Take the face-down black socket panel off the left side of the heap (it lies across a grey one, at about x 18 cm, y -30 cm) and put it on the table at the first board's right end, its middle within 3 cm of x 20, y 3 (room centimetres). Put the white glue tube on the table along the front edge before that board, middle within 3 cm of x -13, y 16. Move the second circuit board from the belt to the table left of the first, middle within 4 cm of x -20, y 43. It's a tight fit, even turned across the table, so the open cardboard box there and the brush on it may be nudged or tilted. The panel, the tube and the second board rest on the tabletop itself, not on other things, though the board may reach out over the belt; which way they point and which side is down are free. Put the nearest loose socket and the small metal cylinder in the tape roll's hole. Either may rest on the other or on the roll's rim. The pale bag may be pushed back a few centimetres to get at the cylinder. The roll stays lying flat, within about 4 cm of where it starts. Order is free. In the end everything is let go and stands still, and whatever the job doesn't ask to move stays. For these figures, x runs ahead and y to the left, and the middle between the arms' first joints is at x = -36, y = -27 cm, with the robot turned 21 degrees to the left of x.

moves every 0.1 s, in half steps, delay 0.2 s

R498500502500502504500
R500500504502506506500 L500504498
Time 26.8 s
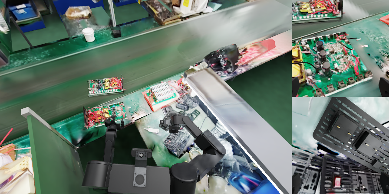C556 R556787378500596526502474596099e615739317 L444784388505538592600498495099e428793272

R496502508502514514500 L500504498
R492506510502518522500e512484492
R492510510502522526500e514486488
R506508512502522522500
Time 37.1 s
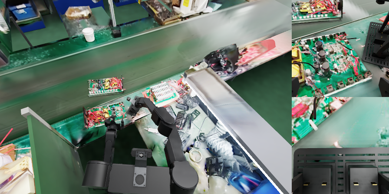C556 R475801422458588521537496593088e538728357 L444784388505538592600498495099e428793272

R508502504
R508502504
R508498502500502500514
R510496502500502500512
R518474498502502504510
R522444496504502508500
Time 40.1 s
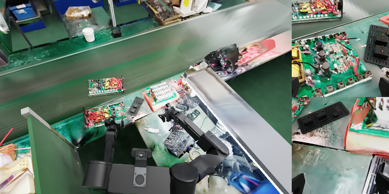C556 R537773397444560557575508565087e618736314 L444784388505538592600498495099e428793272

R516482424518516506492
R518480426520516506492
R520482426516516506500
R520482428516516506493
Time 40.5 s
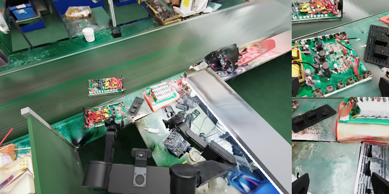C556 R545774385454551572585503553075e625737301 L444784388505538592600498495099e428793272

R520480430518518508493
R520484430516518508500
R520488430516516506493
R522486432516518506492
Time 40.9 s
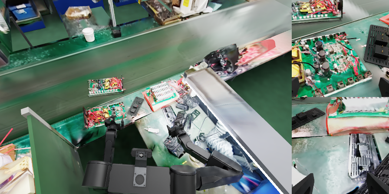C556 R552775372465542584592500539066e628736290 L444784388505538592600498495099e428793272

R524490432514520506500
R522490432516518506493
R524492432514518506493
R528496434512520506500
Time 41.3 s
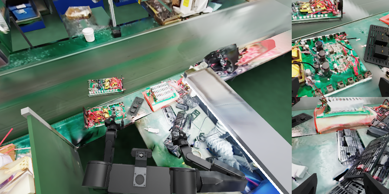C556 R559776359479531593597498523056e630737280 L444784388505538592600498495099e428793272

R526496436510520506500
R528498438506522506500
R526496444506522506500
R526502446502524508500
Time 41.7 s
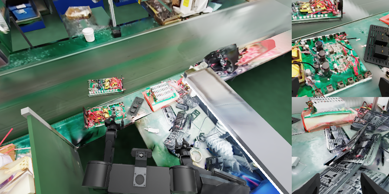C556 R567779344495524597600497505050e630739271 L444784388505538592600498495099e428793272

R526508444496526510500
R522508448496524510500
R522506450498524510494
R528508448496528510494
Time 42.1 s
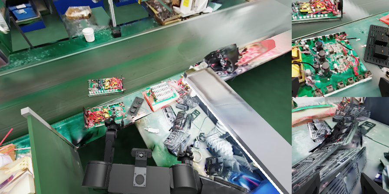C556 R574782333510526596600498491050e629741263 L444784388505538592600498495099e428793272

R526510448494528510500
R526506452498528508500e476514426
R528506450498528508500e474510420
R530510448496528508500
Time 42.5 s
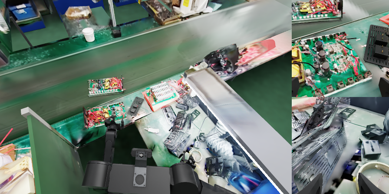C556 R580787321525532591596501473044e626742251 L444784388505538592600498495099e428793272

R534512450496528506500
R534510452498528504500
R532516448494528506500
R536518446494528504495
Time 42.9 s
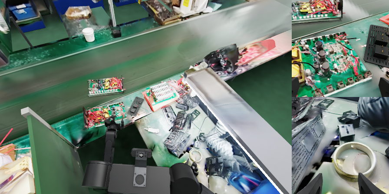C556 R586791310540537584590502456044e621742236 L444784388505538592600498495099e428793272

R540518446496530502495e456494424
R538522446494530502500e454496428
R526512468498520500500
R522508480500514500500
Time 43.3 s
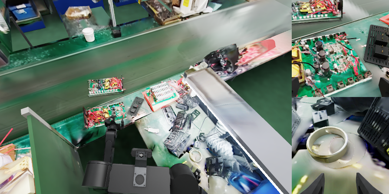C556 R592795298553544573580502440039e616740223 L444784388505538592600498495099e428793272

R524508478500516500500
R522512470496518500500
R518510476498514502500
R516504486500512502500
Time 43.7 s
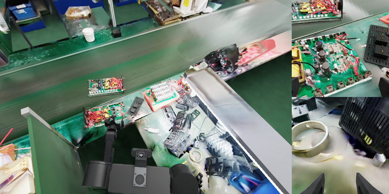C556 R596797292559546566574501433039e611739216 L444784388505538592600498495099e428793272

R516504486498510498500
R510504490500510500500
R512504488500510500500
R512506488500510500500
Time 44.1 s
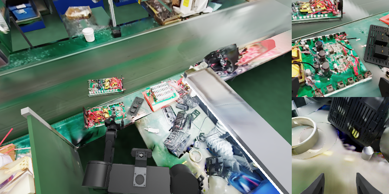C556 R598799289562548562570501429039e609738213 L444784388505538592600498495099e428793272

R512506488500508500500
R508502494502506500500
R506500496e488504490
hold
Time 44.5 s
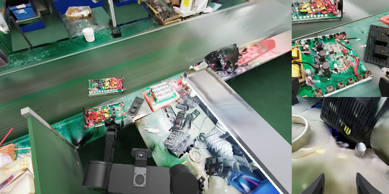C556 R600800286564549559568500427039e607738211 L444784388505538592600498495099e428793272

R506498502
R504500502
R504498502
hold
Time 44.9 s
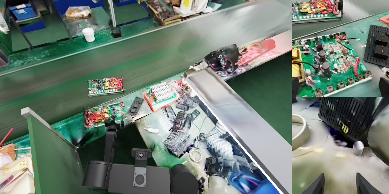C556 R600800286564549559567500426039e606738210 L444784388505538592600498495099e428793272

R502500504
hold
hold
R500498504
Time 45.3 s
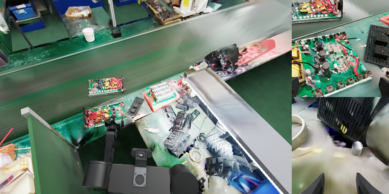C556 R600800285565549558567500425039e606738210 L444784388505538592600498495099e428793272

R500498504
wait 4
R504500500500506500500
R506502500500510500500
R510504506502520500500
R514506504500530500500
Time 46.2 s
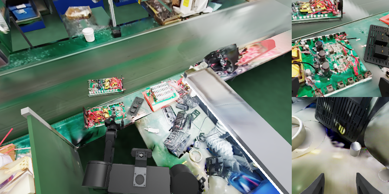C556 R601800285567548556564500424039e604740210 L444784388505538592600498495099e428793272

R516506510504536500495
R516506510506538502495
R522506510506532500500
R528506510504526500500
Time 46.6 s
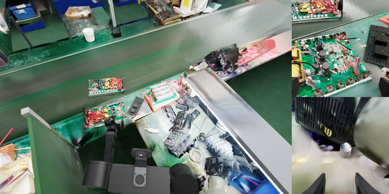C556 R604802285578548540546499411036e597751210 L444784388505538592600498495099e428793272

R532508506498516498500
R530508508500508498500
R520506502
R518502500
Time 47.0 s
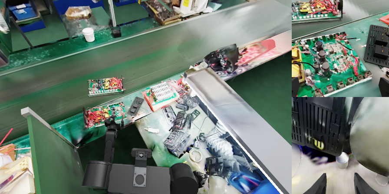C556 R609803288583548528531501405034e591759213 L444784388505538592600498495099e428793272

R518502504e502498500
R520500506e504498502
R520500504
R520500504
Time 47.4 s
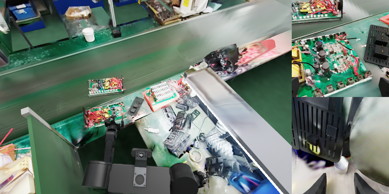C556 R612804288583549527530501405034e591760213 L444784388505538592600498495099e428793272

R522500502
R524498504
R526496504
R526494504498498494500
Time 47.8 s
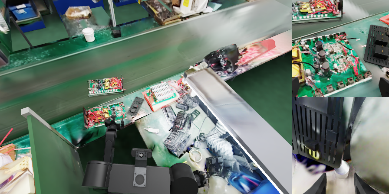C556 R613805289583550527530502405034e591760213 L444784388505538592600498495099e428793272

R524494504498498494500
R522494502498500494500
R520494500498500494500
R520494500498500494500
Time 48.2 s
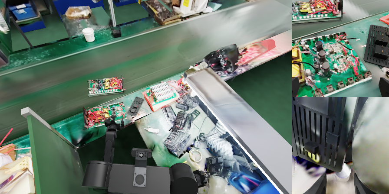C556 R614805289582550527530503405034e592759213 L444784388505538592600498495099e428793272

R520494500498500494500
R520494500496500494500
R518494500498500494500
R516494500
R514496498
R514496498
R514496498
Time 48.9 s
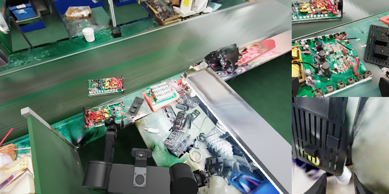C556 R615805290583549527530502405034e592759214 L444784388505538592600498495099e428793272

R514494498
R514494498
R514494498
R514496498
R514494498
R512494498
R514494498
R512496498498500496475
R512496498498500496475
R510494500498498496488
R506494502498498498493
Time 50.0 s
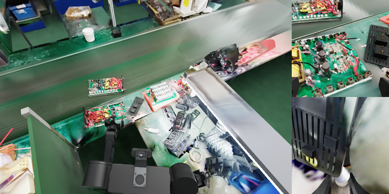C556 R615805289583549526529501404016e593759214 L444784388505538592600498495099e428793272

R504494502500498498493
R502496500500498498493
R498496500
R494498498
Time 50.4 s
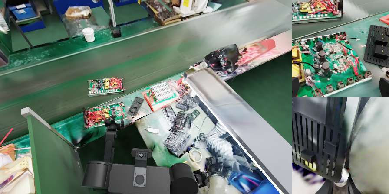C556 R616805289583549527530501405016e593759214 L444784388505538592600498495099e428793272

R482496498500496500490
R472496496
R462494492500486504490
R454490494500476506490
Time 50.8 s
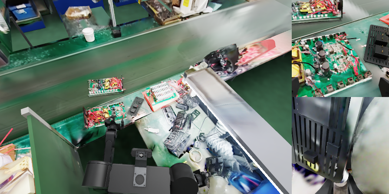C556 R616804289584547527531500405016e594758214 L444784388505538592600498495099e428793272

R454488498496466506490
R458484518500462506490e536450492
R464480538498462506490e548460516
R468482548496466510490
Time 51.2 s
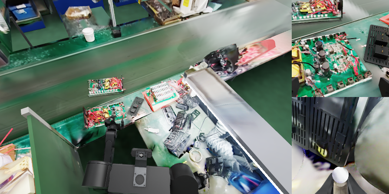C556 R611802290578546541547499412016e599751212 L444784388505538592600498495099e428793272

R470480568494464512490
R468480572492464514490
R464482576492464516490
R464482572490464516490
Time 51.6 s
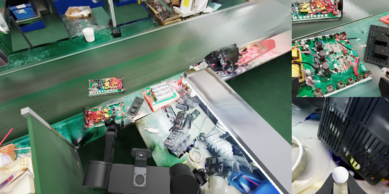C556 R608798301563553557569496427016e613742223 L444784388505538592600498495099e428793272

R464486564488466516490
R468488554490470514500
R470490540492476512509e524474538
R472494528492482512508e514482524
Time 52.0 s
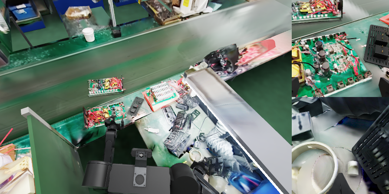C556 R605796313547561564582496443000e625735236 L444784388505538592600498495099e428793272

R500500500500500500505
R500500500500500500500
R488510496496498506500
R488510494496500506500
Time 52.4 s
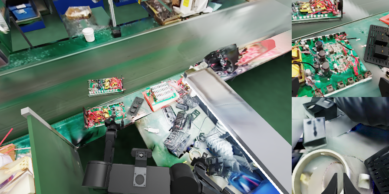C556 R605794318540563566587496451007e628731241 L444784388505538592600498495099e428793272

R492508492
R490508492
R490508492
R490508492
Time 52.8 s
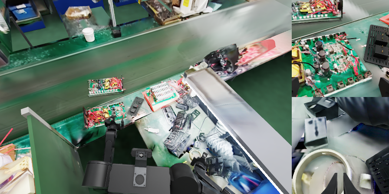C556 R604794318540564566587496451007e628730241 L444784388505538592600498495099e428793272

R490506494
R492504494
R494504496
R496502498
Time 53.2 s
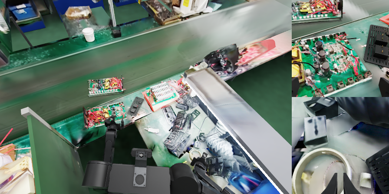C556 R604795318539565565587496451007e628731241 L444784388505538592600498495099e428793272

hold
R500504490502504500508
R504504484504510500508
R512510466504522502515
R520512454506528500512
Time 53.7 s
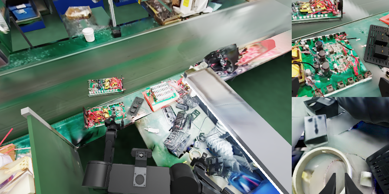C556 R604795317540564565586497450012e627732240 L444784388505538592600498495099e428793272

R512510466504520502506
R510516472502514502500
R514516478504514498500
R516524470502516498500
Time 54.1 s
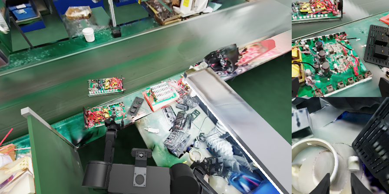C556 R605797311548562562579501438025e621738231 L444784388505538592600498495099e428793272

R512528476498510498500
R512524486
R510520492e486510486
R508522490e484514484
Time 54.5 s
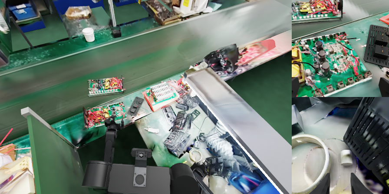C556 R606800308552562559574502433025e618740227 L444784388505538592600498495099e428793272

R508520490
R510518492
R508518494
R506514492
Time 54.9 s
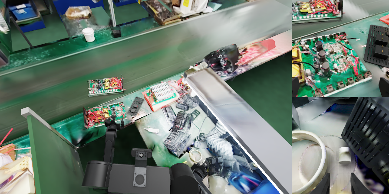C556 R607803307552561559575501433025e616742225 L444784388505538592600498495099e428793272

R506510494
R504506496
R504506496
R504506496
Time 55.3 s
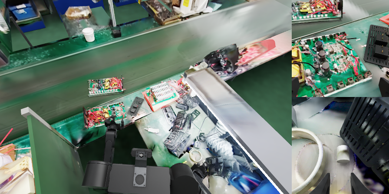C556 R607804307552561559574501433025e616742225 L444784388505538592600498495099e428793272

R504506496
R504504498
hold
hold
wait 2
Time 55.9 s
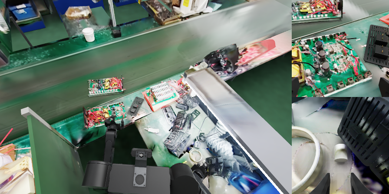C556 R608805306553562558574500433025e616742225 L444784388505538592600498495099e428793272

R504500504502502500500
R506500506
R514498514504502498500
R518498520
R518496516
R516496514
R516496514502500498500
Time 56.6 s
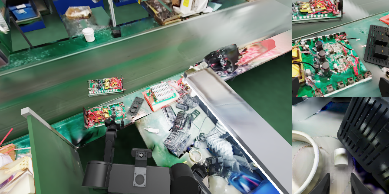C556 R609805308554560559573501432025e615743225 L444784388505538592600498495099e428793272

R516496516
R518496518
R518498518
R516498516
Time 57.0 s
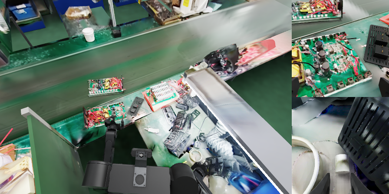C556 R610805310554560559573502432025e615744226 L444784388505538592600498495099e428793272

R516498512
R512498508
R512498506
R512498506
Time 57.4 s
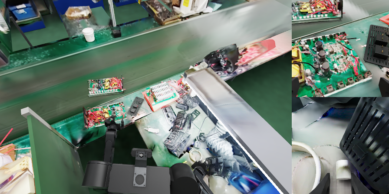C556 R611805312554560559573502431025e616744227 L444784388505538592600498495099e428793272

R510498504
R510498506
R510498506
R510498506
R510496506
R510496504
R508498504
R504498502
R502498502
hold
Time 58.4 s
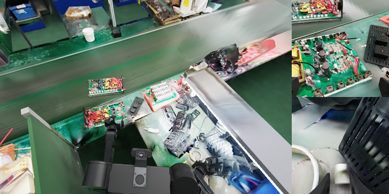C556 R612805312554560559573501432025e617744228 L444784388505538592600498495099e428793272

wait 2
R500498502502500498483
R500498500502500500483
R498500500500500500493
R500500498500500500493
R498500498500498500493
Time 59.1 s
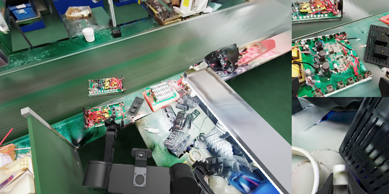C556 R613805313554559560573501432016e617744228 L444784388505538592600498495099e428793272

R496496496
R498492496
R494480496
R494468494
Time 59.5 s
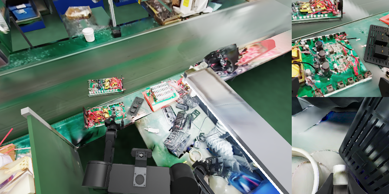C556 R613805312555559559573501432016e617743228 L444784388505538592600498495099e428793272

R486456502500496502490
R486448510498494504490
R478456524492488508490
R464468528486484514490
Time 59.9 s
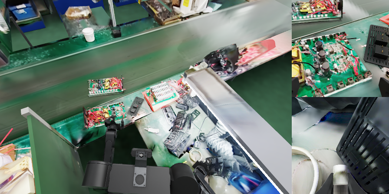C556 R613801311554561557573500432016e619741229 L444784388505538592600498495099e428793272

R456478538482480518490
R450480548482476518490
R454484546482476516490
R460486538484480516490
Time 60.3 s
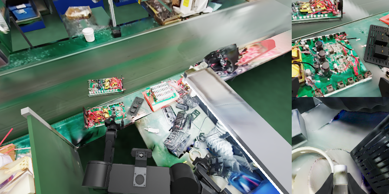C556 R608798315543574552579498438016e626734239 L444784388505538592600498495099e428793272

R466488528488486512490e514488542
R478490516496490506490e504500518
R476494514498492508490
R476498508492492508490
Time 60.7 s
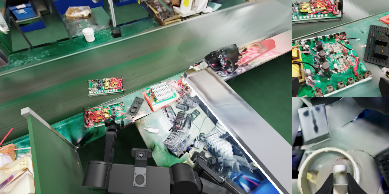C556 R603796322531583546585498447016e631730252 L444784388505538592600498495099e428793272

R480492516494490506490
R482492516494492506490
R486496508494494506490
R486496512496494506490
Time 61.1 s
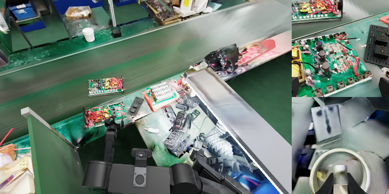C556 R600796324525587543587500451016e632729255 L444784388505538592600498495099e428793272

R488496510494492504490
R490496510498494502490
hold
R498502496
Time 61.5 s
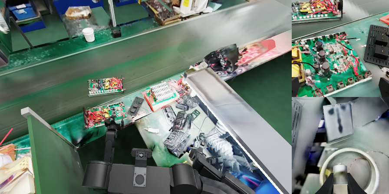C556 R597795326520589541589501455016e633728258 L444784388505538592600498495099e428793272

hold
hold
hold
hold
